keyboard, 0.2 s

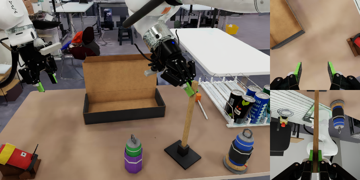R 167 292 481, 47 61 -64, 81 0 59, 13. L -331 361 630, 25 96 -10, -36 0 -93, 60. Camera 564, 0 52 86, 100 0 0

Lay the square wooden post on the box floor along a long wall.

R> r16 x13
